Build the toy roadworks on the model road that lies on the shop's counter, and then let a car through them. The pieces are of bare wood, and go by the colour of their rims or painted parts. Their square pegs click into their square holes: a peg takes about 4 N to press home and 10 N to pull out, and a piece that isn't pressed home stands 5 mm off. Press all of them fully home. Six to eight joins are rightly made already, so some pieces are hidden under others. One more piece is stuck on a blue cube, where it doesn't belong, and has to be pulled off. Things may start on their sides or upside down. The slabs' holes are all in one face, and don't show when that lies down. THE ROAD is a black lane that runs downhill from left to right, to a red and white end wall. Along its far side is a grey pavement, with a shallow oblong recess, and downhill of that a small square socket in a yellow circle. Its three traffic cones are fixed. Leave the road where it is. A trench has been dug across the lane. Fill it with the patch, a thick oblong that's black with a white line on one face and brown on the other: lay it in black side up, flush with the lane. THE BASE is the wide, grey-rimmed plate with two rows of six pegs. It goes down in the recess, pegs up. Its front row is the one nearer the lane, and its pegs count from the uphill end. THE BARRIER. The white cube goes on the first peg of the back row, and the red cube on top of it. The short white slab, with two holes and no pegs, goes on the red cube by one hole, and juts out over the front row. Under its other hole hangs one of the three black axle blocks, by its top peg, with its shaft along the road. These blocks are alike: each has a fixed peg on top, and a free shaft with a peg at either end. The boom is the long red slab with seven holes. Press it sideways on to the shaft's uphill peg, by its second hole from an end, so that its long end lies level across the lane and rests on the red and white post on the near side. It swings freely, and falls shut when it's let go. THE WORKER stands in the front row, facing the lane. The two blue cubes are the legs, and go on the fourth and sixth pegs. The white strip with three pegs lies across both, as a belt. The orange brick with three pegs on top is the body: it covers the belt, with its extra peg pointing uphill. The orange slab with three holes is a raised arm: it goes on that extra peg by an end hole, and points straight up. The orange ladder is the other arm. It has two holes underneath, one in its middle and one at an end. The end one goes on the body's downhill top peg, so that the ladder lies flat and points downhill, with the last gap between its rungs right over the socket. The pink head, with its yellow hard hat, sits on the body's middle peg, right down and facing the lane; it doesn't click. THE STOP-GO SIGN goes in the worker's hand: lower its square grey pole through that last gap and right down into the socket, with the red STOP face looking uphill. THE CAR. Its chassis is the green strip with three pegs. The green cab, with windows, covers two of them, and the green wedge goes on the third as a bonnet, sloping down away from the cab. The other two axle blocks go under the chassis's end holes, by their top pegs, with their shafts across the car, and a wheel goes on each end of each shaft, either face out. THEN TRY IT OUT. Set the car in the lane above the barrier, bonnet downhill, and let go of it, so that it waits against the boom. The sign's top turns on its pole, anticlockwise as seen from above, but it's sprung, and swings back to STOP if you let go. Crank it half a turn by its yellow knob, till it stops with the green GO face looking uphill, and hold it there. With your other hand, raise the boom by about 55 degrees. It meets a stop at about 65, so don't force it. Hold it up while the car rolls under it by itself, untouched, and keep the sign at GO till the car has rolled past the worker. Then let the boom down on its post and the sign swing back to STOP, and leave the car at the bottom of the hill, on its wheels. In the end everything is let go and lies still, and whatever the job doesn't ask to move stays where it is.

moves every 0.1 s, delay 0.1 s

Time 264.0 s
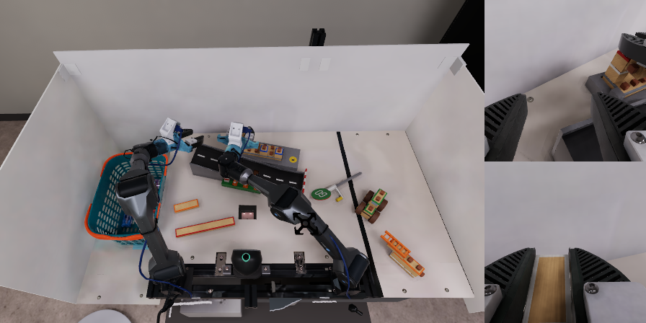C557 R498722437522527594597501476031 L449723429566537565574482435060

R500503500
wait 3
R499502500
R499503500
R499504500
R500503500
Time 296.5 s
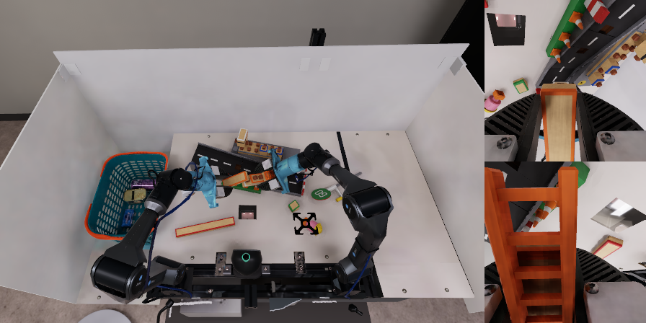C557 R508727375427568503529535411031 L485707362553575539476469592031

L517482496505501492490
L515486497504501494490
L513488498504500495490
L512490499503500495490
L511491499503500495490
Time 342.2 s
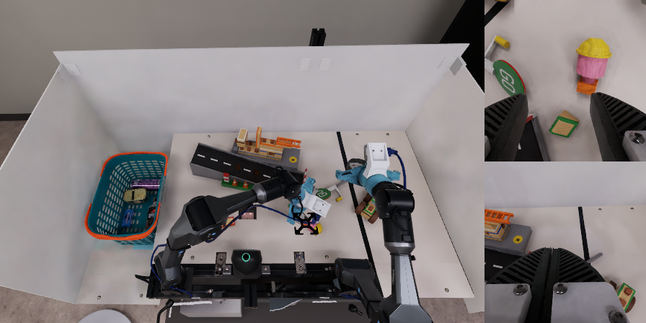C557 R583679364503558582600499497000 L556731346544589508449532420058

L502512481497507503500
L501512485498505503500
L499512488498504503500
L499513490498503502500
L499513491498503502500
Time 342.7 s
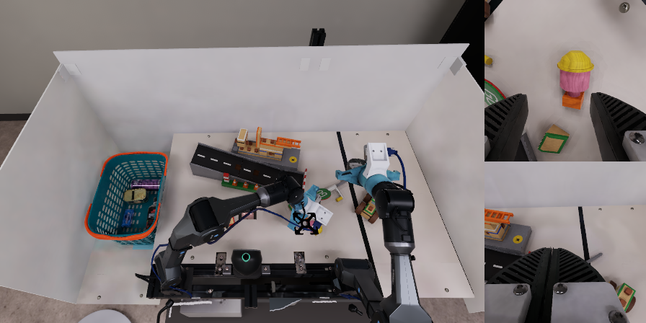C557 R583679364503558582600499497000 L557734341543590503443529423058

L500512492499502502500
L501511492
L501509493499502501500
L500507495
L500505497
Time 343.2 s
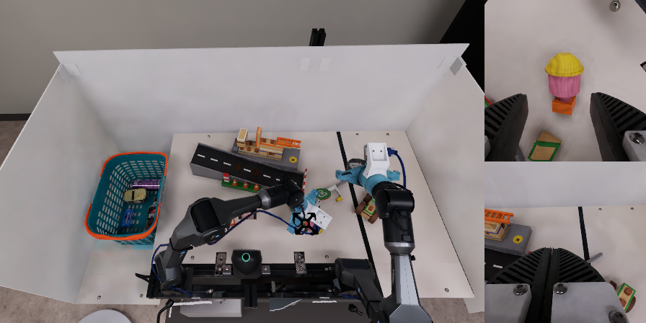C557 R583679364503558582600499497000 L557737339541591501441527424058

L500503497
L500503498
L500503498
L500503498
L500502499
hold
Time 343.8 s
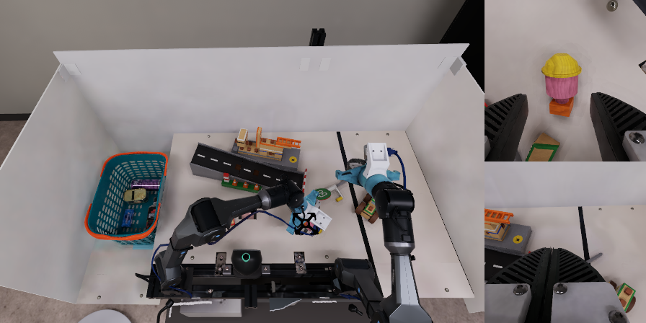C557 R583679364503558582600499497000 L556738339541591500441527424058

hold
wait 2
L503507500
L504514500501499501500
L505517500
L503513501
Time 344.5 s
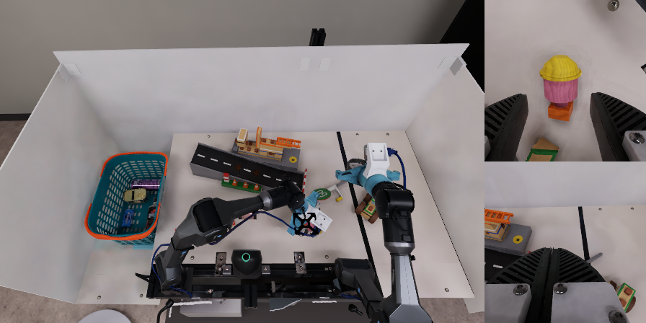C557 R583679364503558582600499497000 L557741338541591500440527424058

L502511503
L502508504
L502509504
L502509503
L502509503
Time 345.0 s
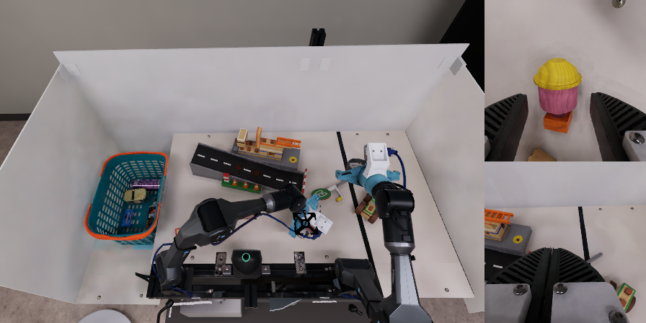C557 R583679364503558582600499497000 L559745338540592500441526424058

L502509503
L502507502
L501504502
hold
hold
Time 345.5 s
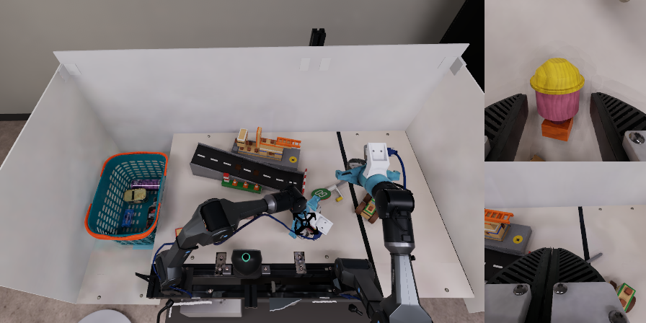C557 R583679364503558582600499497000 L559748339540592501441526424058

hold
L500499501500500500460
L500499501500500500460
L500500501500500500460
L500499501500500500461
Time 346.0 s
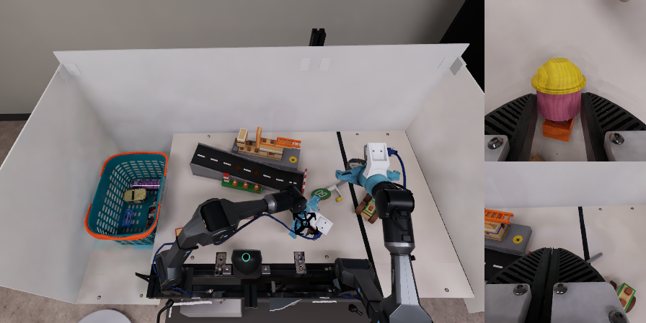C557 R583679364503558582600499497000 L559748339540592501441526424039

L500499501500500500461
L500499501500500500461
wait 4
R507500508502501496540 L497491498501502500490
R514500516504502493540 L495482495502505501490
R520499525507503487540 L485473492505510502490
R522498531509502483540 L477465489509515502490
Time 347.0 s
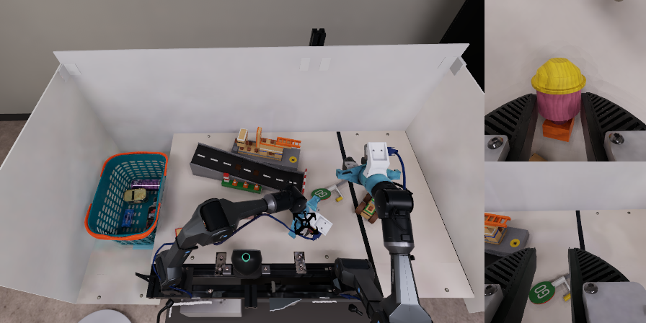C557 R585679366505555584600496496037 L558747338539592500439526425039

R519499527508502485533 L479469490509514501490
R513499525507499486518 L475474498509509500490
R508498523507498487500 L470477506509504499490
R507498524507497486500 L466474513510501498490
R505499518505497489500 L477479512509500497490
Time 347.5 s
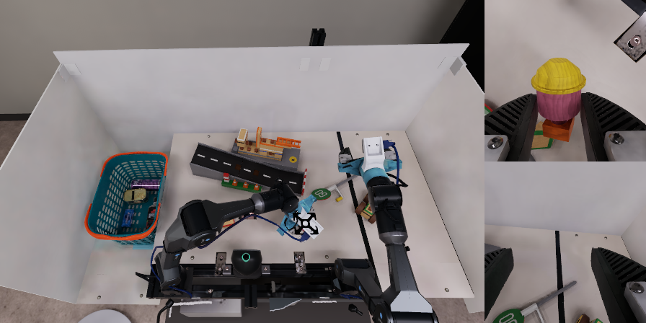C557 R591678376515543589597478494076 L549735336538592504428532438039

R501499518505496489500 L480480521509495494490
R497500520506494488500 L479482527508491492490
R496500521506493486500 L478482531508488491490
R490501522506491485500 L477482535508486489490
R485502522507489485500 L478482537509485488490
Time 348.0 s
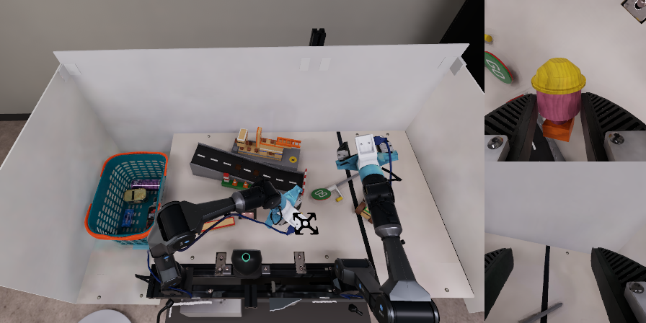C557 R591679384515533593593463498076 L539728345544588517436544436039

R486503519506490488500 L482485531507487490490
R481504517506488488500 L482485532507486489490
R476506516505486488500 L481484534507485487490
R478506513504488490500 L484486529506487489490
R474508511504487489500 L483484530507487488490
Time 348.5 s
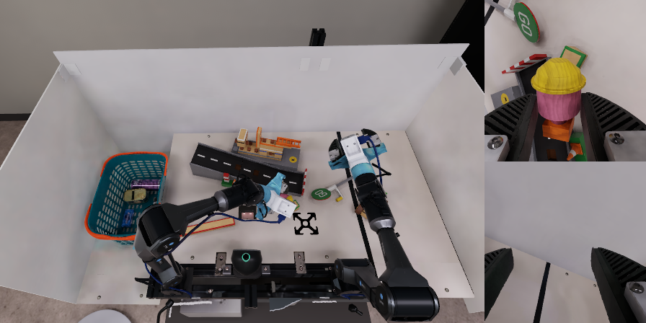C557 R584681391505524597586449508076 L530724357550580534456557430039

R469511510504484488500 L481482532508486486490
R473510508503487490500 L485485526507489488490
R469513505502485491500 L483483528507489486490
R464516503502483491500 L481481530508488484490
R470514502502485493500 L485483524507490486490
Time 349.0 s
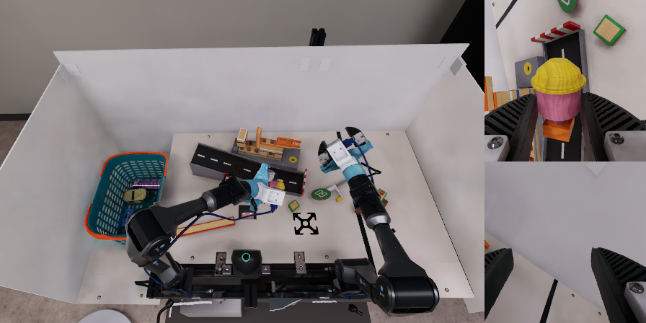C557 R573684394489520597576439521076 L523720368553569549477567430039

R467516499501484494500 L484481524507491485490
R464518496501483495500 L483479524508492484490
R469516496500485496500 L486480519507493485490
R467519493500484495500 L486479518507495483490
R465520490499483496500 L485478517508496481490
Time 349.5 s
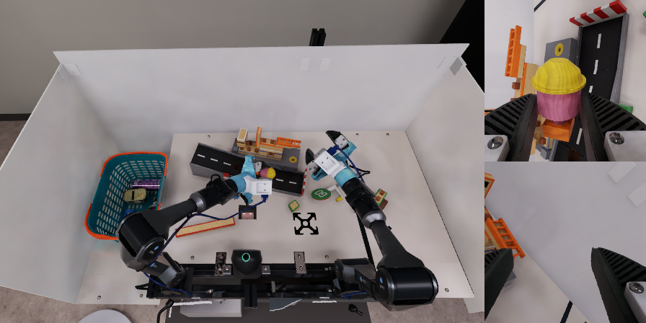C557 R560690392469519593565432535076 L515715378557555561499575434039

R468519490499484497500 L488479514507498483490
R468520486498483497500 L491481508506503482490
R466521483498483498500 L494482501505506481490
R470520484498484498500 L498484496504507482490
R470521481497484498500 L501489490501510484490
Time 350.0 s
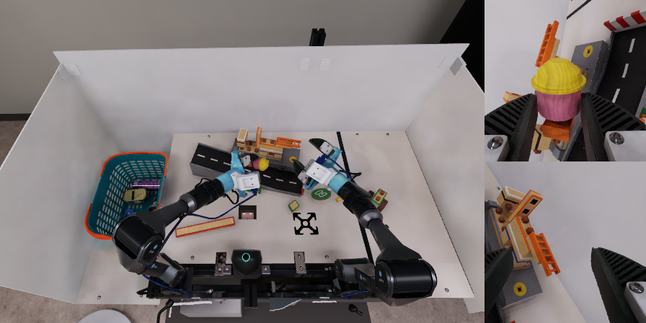C557 R547697387450522584552431549076 L510710384565537566516579440039

R469522478497482498500 L504493484499514486490
R472521478496484499500 L505497482498514488490
R472521475495483500500 L507505476496516491490
R472521472495483500500 L507510473494517492490
R475519473495484501500 L506511474493517494490
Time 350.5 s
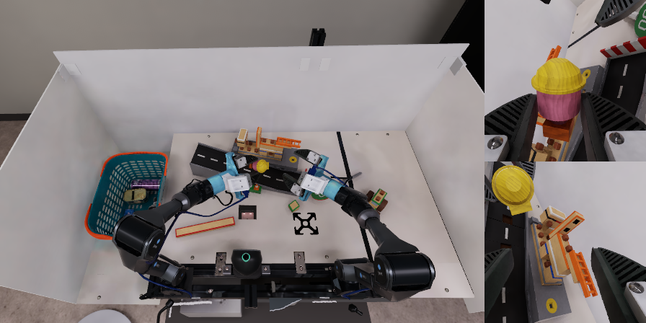C557 R536704378433525570539432562076 L510708380580526555519575437039

R475519470495484501500 L505514471491517495490
R476519468494483501500 L504516469490518497490
R478517469494485501500 L504516470490516498490
R482515471494486501500 L502516471491515499490
R485513474494488501500 L501514474491513499490
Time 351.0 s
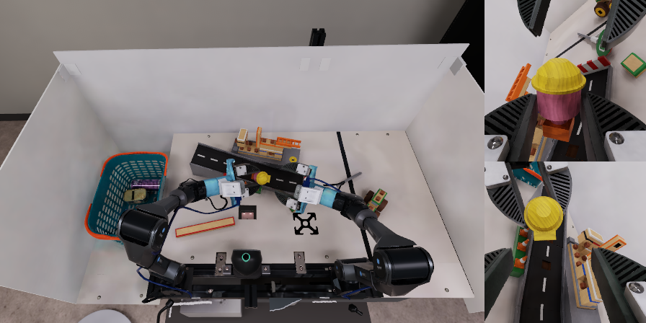C557 R527710366419528552525436573076 L511714371590527534507568427039

R488512478495490501500 L500512476492512499490
R490510481495492501500 L500511479492510499490
R493509486496494501500 L500507483494508499490
R494507488497495501500 L500506485494507499490
R495507490497495501500 L500505487495506499490
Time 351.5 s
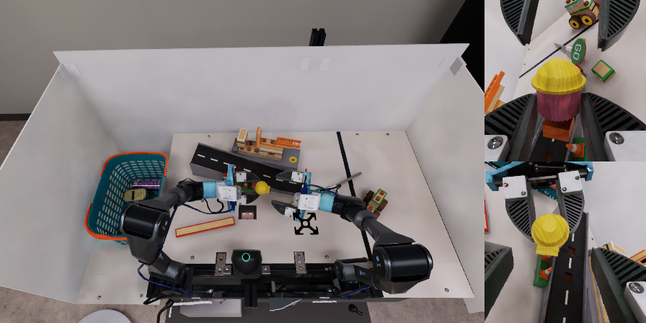C557 R523713359413529541517440578076 L511719364593530521497563422039

R495506490497495500500 L499504487495506499490
R496506490498495500500 L499503488495506499490
R496506490497496500500 L499503488495506499490
R496506491497496501500 L500503489495505499490
R498505494498498500500 L501501491496504498490
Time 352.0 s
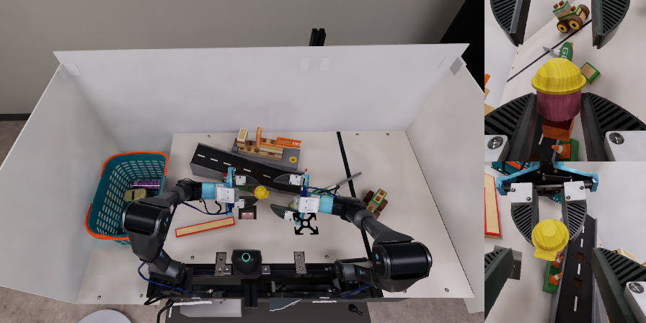C557 R521714355411529536513442580076 L510721361594531513492559420039

R498504496 L501499493497502498490
R499504497 L501498495498502498490
R499504498 L501498496
R500504498 L501498496
R500503499 L501498496
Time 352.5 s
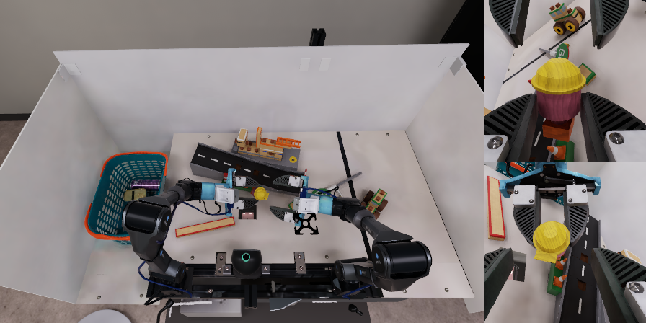C557 R521714354410529534512443581076 L510721360594531511491558419039

R500503499 L501498496
L500499498
hold
hold
hold
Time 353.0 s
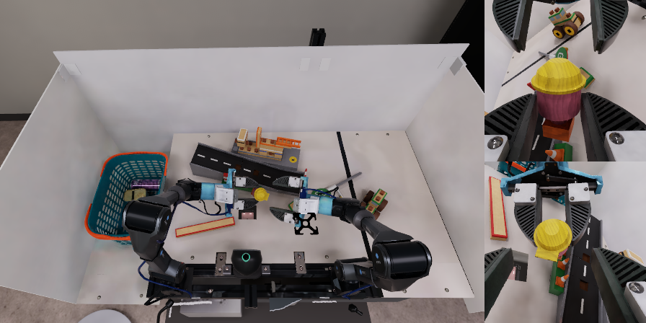C557 R520715354410529534512443581076 L510721359595530510490557419039

hold
R493502502
R486503503500501498500
R483504506
R485503510
R488501512
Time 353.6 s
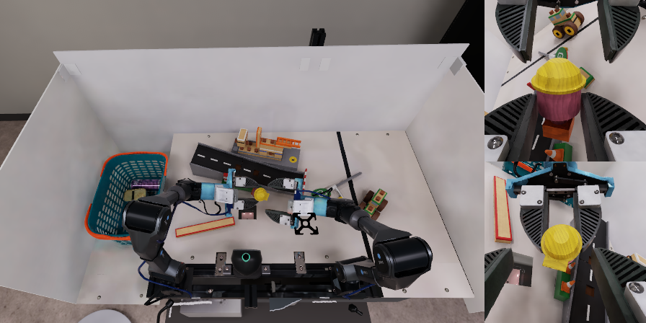C557 R516717353411531532510444582076 L510721359595530510490557418039

R491498512
R492497510
R493497510
R492497509
R492497509
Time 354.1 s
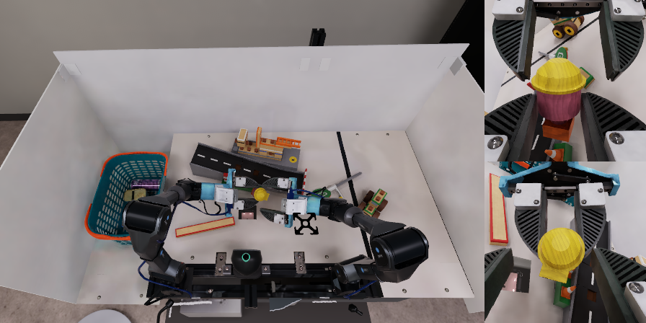C557 R512719354411532533510444582076 L510721359595530510490557418039

R493497509
R496496508
R498495507
R499495506
R499495506
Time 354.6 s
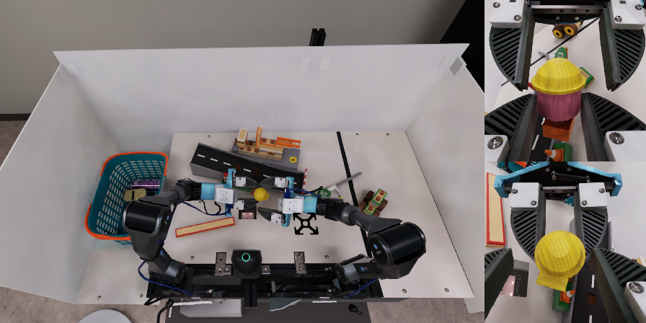C557 R510719355411532533510443582076 L510721359595530510490557418039

R500495506
R500495506
R500496504
R500497503
R500499502
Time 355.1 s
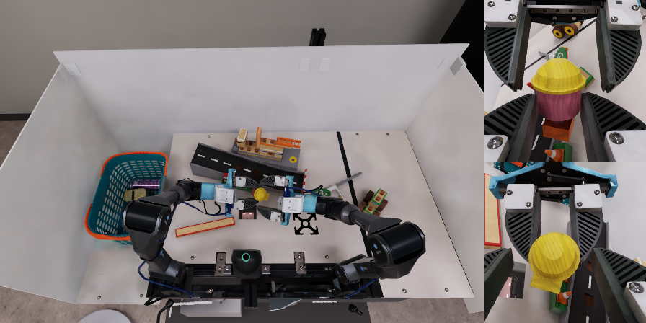C557 R510718356411531534511443581076 L510721359595530510490557418039

hold
hold
hold
hold
R500500499500500500460
R500500499500500500460
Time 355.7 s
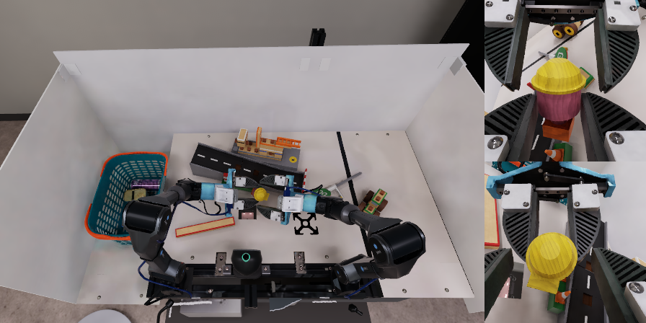C557 R510718357411531534511443581069 L510721359595530510490557418039

R500500500500500500460
R500500499500500500460
R500500499500500500460
R500500499500500500460
hold
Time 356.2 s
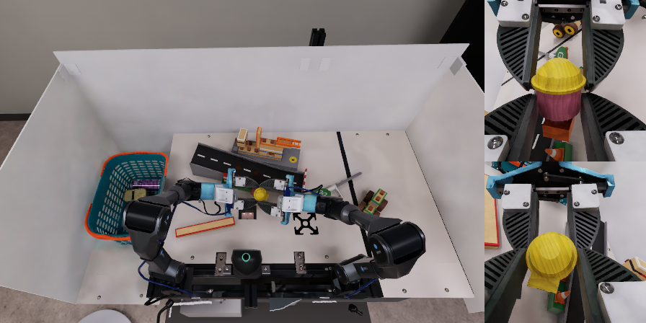C557 R510718357411531534511443581046 L510721359595530510490557418039

hold
hold
hold
L500500500500499500519
L500500500500499500519
L500500500500499500516
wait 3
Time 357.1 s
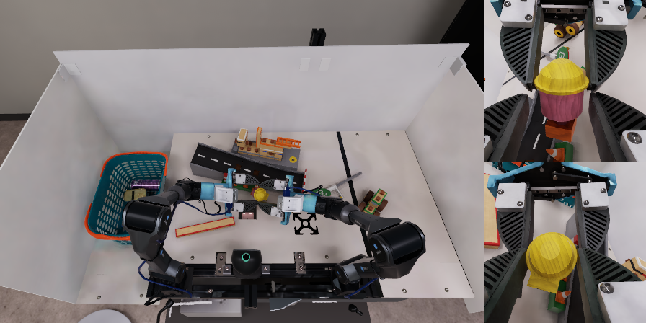C557 R510718357412531534511443581046 L510721359595530511491557418056

hold
hold
hold
hold
hold
L494494496
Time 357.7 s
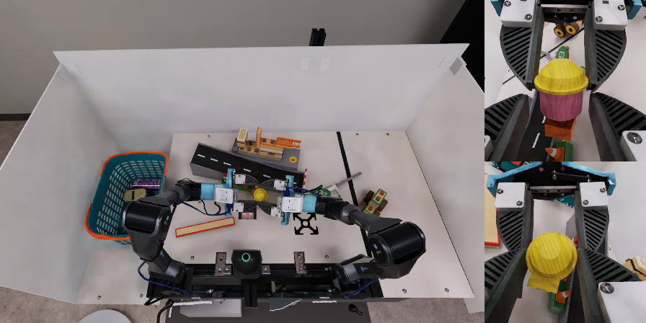C557 R510718357412531534511443581046 L510721359595530511492557418056

L488487493
L480478490
L474473487498499500500
L479478488
L485482505494494498500
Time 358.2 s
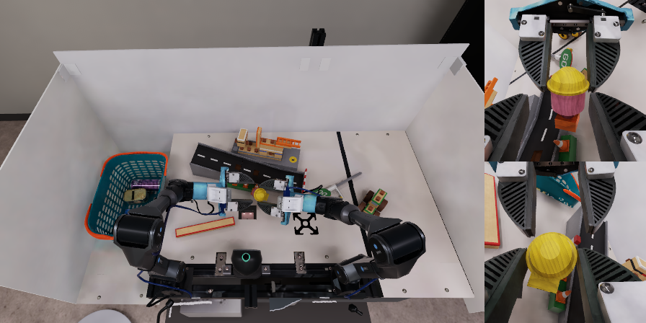C557 R510718357412531534511443581046 L504713357594530513493558419056

L489485523491489496500
L492488525492489496500
L493488534492488494500
L494491541491486493500
L494493540491488494500
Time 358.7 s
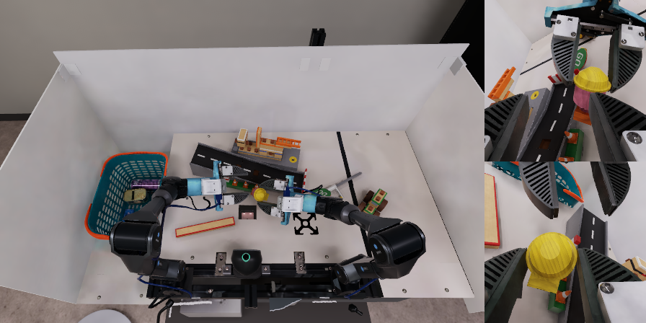C557 R510718357412531534511443581046 L500708363594527522506551414056

L493496543490487494500
L493498546489487493500
L493499541490488493500
R499493503 L492501543489487493500
R498486506499501501490 L491501545489487492500
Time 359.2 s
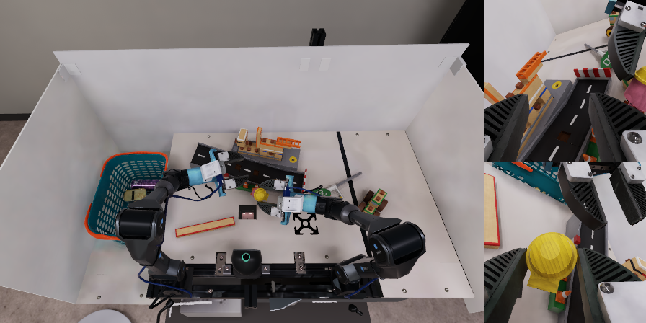C557 R510718357411531534511443581046 L499707379591522534524538411056

R498484508 L492502541490488493500
R500480519499504499490 L491503541490488493500
R501479529499508498490 L490504542490488493500
R502480531499509498490 L490504539491489493500
R504481535499511499490 L489505537491489493500
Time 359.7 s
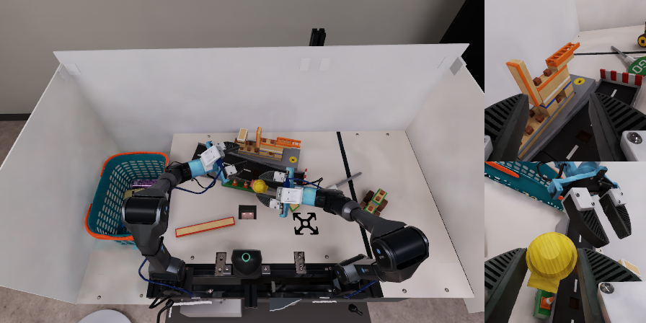C557 R509710363413530538516444581046 L496709394587519546541523412056

R505481538499513499490 L488505536491489493500
R506480541499514499490 L488505537491489492500
R505486532499511499490 L490503528493492494500
R506488533498512500490 L490503524494493495500
R507488537497514501490 L490502522495493495500
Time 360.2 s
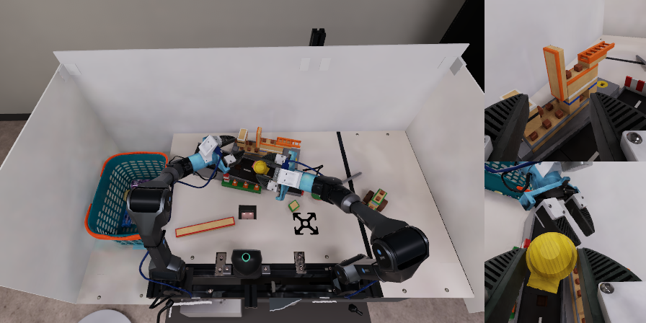C557 R510701376419529551528443577046 L493711406582518555554509416056

R509486544497517502490 L489502524494492494500
R508490534497513501490 L491502519496494496500
R509490534497514502490 L494501513498496498500
R510488537496516503490 L496500508
R511487539496517503490 L497499506
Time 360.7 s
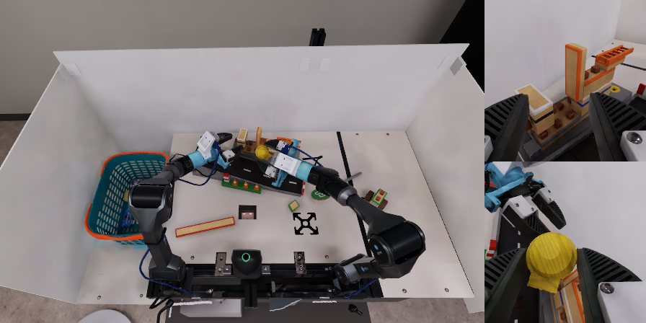C557 R513696388428528563542445572046 L490712411579517559560501420056

R514486543495519504490 L497499505
R516487544494520505490 L498499505
R514491536494517504490 L498500503
R515493536493518505490 L498500502
R517493538492520506490
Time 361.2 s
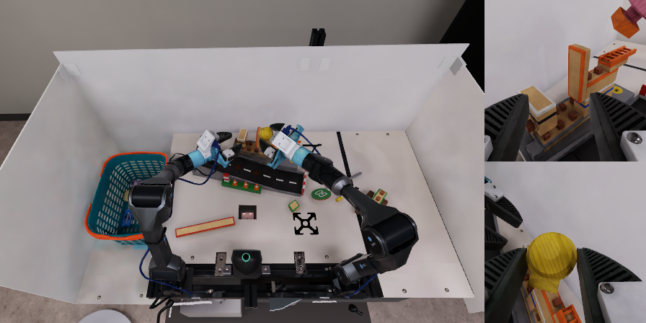C557 R517689403443528577561452563046 L490712412578517560560502420056

R518494540491523507490
R520497539489524507490
R519502534488524507490
R518506529487523508490
R516511524486522508490
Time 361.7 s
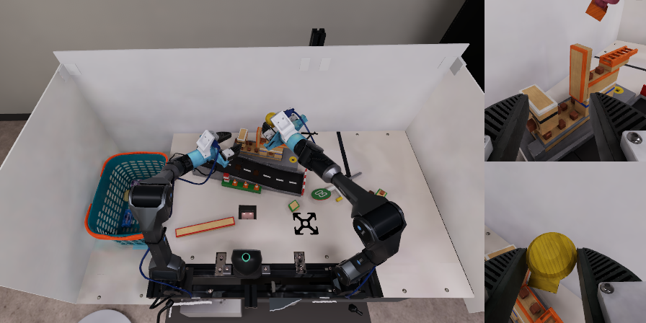C557 R523687417464533587581465547046 L490712413578517560561501421056

R514513520485521508490
R511517514484520507490
R509520510483519507490
R505523505482518507490
R503525501481517507490
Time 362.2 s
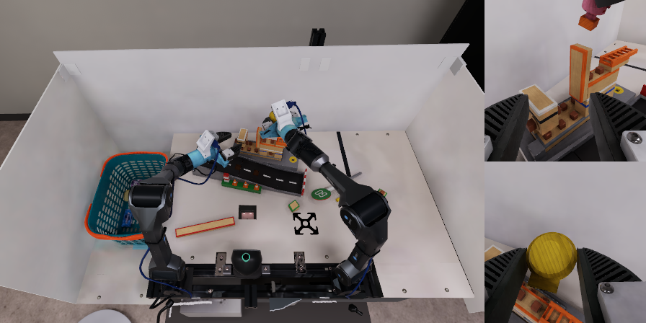C557 R527692423483548586594483528046 L490712413578517560561501421056

R500525496481515506490
R498523493483513505490
R497519493486511504490
R499513495490508502490
R500510495492506501490
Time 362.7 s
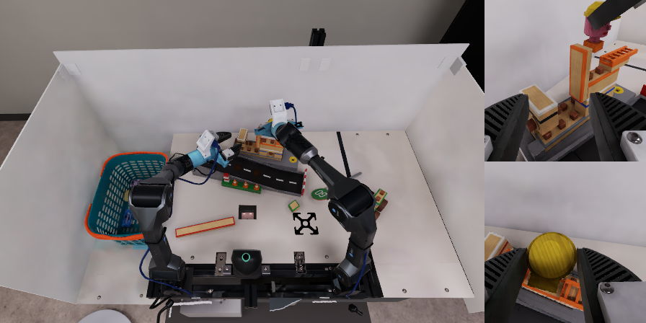C557 R525701421492566575599496514046 L490712413578517560561501421056

R500508495493506501490
R499508495493506502490
R498508495493506502490
R498508494493506501490
R499507495494505501490
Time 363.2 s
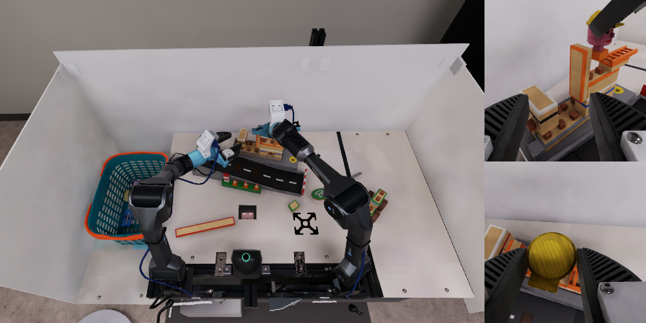C557 R524703419495572569600500507046 L490712413578517560561501421056

R501505497496504500490
R502504499497502499490
R502502500
R502502501
R503502501
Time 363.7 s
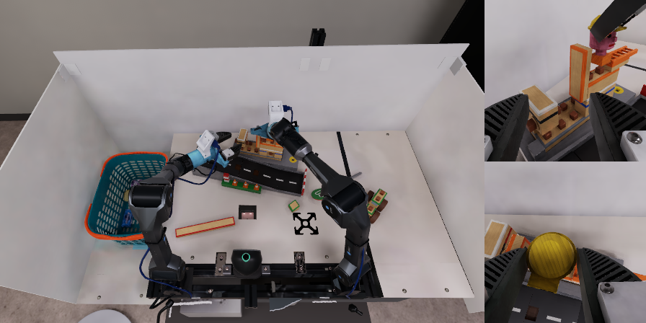C557 R523704418495575566600502505046 L490712413578517560561501421056

R503502501
R502501501
hold
hold
hold
